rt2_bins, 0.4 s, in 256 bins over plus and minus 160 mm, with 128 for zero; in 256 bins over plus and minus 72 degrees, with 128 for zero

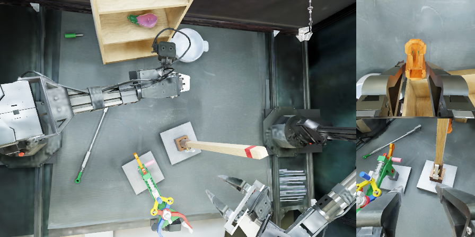R -149 -69 227, 55 62 -56, 68 -72 -14, 46. L 160 64 95, 26 -4 -97, -2 100 -5, 26. Camera -4 200 850, 6 -26 -96, -1 -97 26

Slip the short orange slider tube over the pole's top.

0 160 119 189 133 142 154 65 118 110 200 88 124 121 195
